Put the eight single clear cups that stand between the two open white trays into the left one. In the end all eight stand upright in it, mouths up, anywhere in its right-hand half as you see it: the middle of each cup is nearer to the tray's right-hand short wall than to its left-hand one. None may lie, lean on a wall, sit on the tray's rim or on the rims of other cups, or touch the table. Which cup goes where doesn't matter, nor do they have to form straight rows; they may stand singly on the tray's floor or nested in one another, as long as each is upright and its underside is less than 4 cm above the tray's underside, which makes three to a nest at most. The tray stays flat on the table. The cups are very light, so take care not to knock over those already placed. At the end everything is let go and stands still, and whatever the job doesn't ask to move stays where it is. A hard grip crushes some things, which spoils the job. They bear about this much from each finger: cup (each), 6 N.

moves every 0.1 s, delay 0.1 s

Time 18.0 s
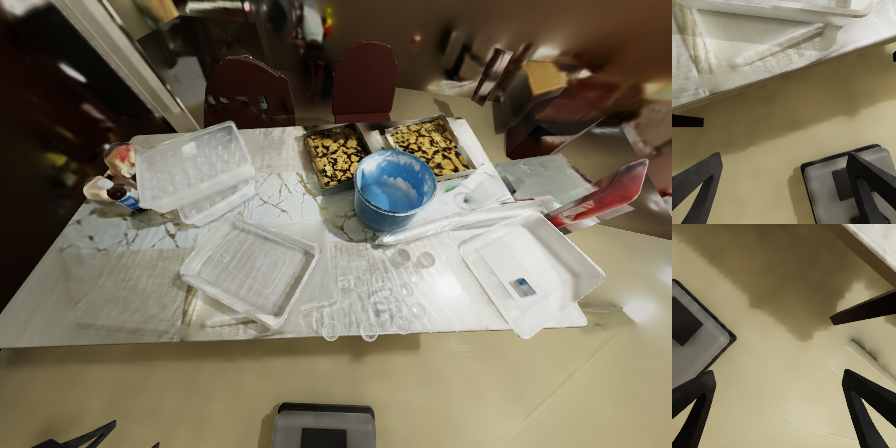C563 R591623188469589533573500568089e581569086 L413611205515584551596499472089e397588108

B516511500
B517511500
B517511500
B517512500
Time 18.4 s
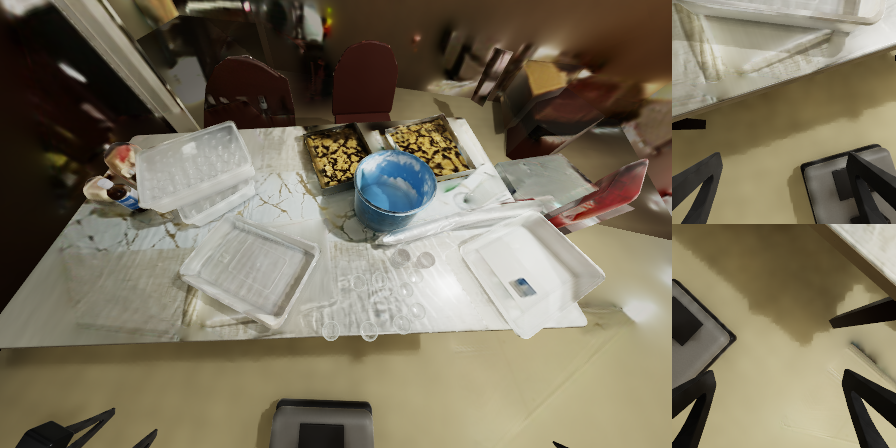C563 R588623192469589533573500568089e579569090 L410611209515584551596499472089e395588112

B516512500
B516512500
B516511500
B516511500
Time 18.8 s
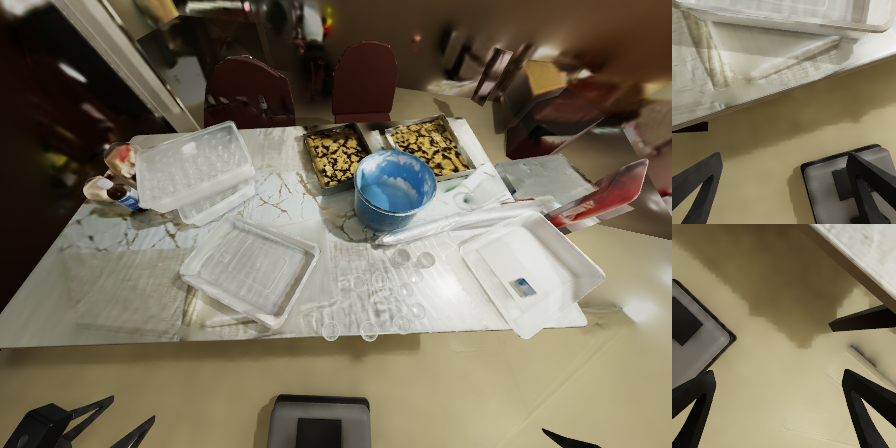C563 R585623196469589533573500568089e576569094 L407611213515584551596499472089e392588116

B516511500
B516511500
B517511500
B517511500
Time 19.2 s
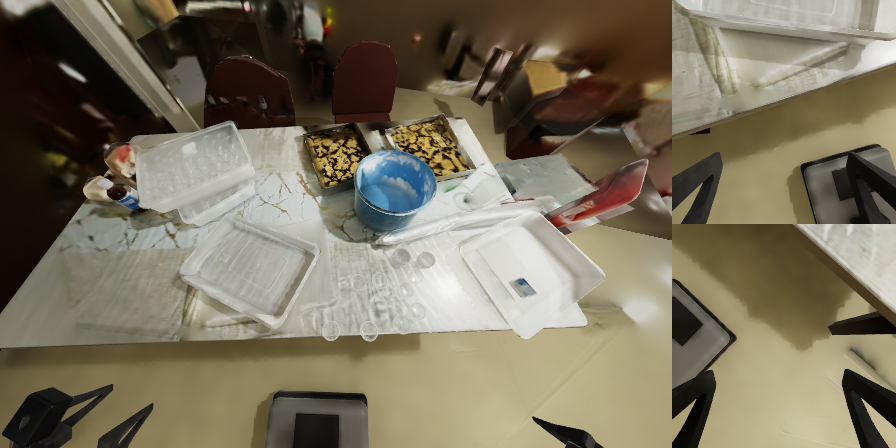C563 R583623200469589533573500568089e573569098 L405611217515584551596499472089e389588120

B517511500
B516511500
B516511500
B516511500
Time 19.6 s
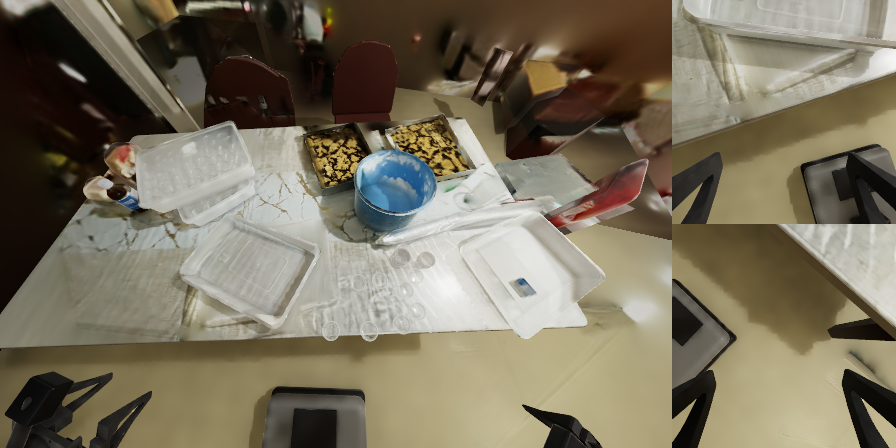C563 R580623204469589533573500568089e570569102 L402611222515584551596499472089e387588124

B516511500
B517511500
B516511500
B516511500
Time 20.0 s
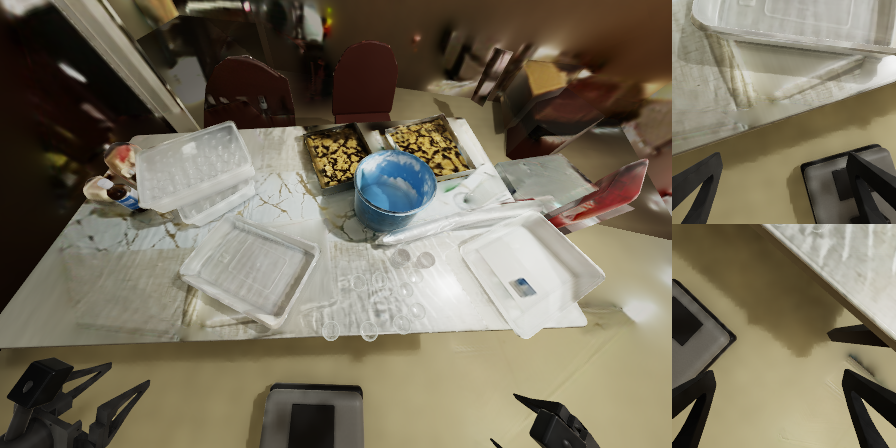C563 R578623208469589533573500568089e568569106 L399611226515584551596499472089e384588128

B516511500
B516511500
B517511500
B517511500
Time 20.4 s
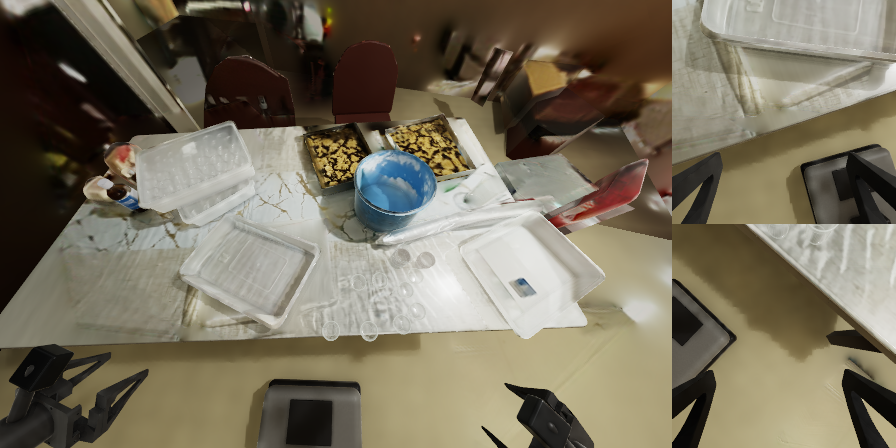C563 R575623212469589533573500568089e565569110 L397611230515584551596499472089e381588132

B517511500
B516512500
B516512500
B516512500
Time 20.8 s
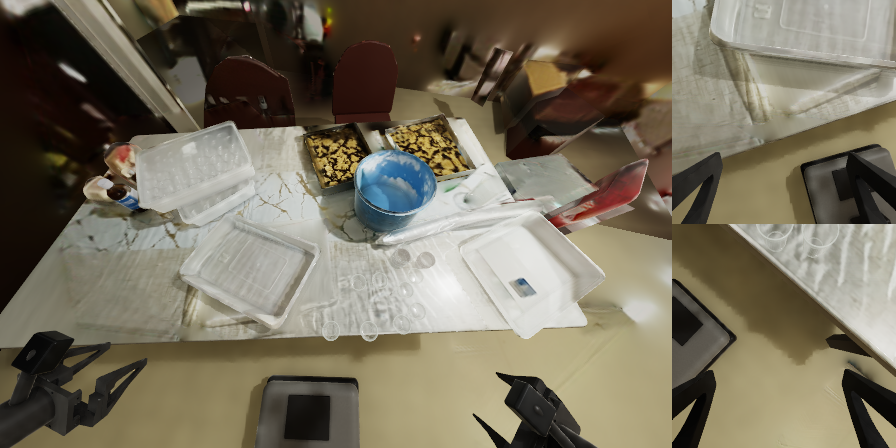C563 R572623216469589533573500568089e563569115 L394611234515584551596499472089e379588137

B516511500
B516511500
B516511500
B516511500
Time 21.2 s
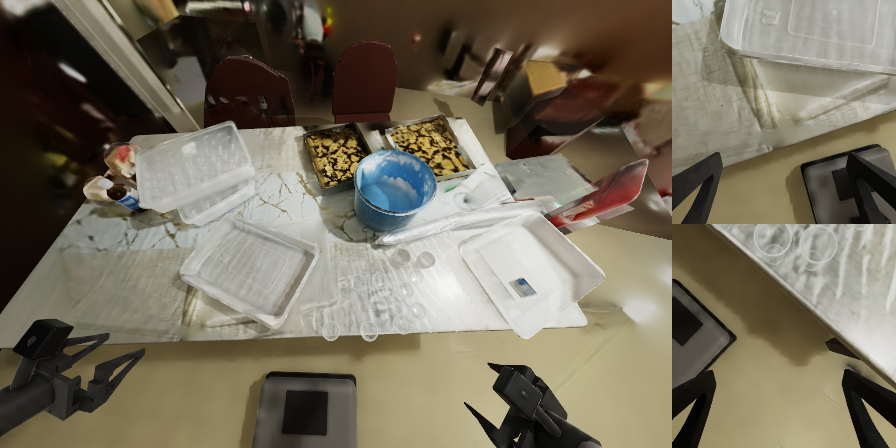C563 R569623221469589533573500568089e560569119 L391611238515584551596499472089e376588141

B517511500
B517511500
B517511500
B516511500
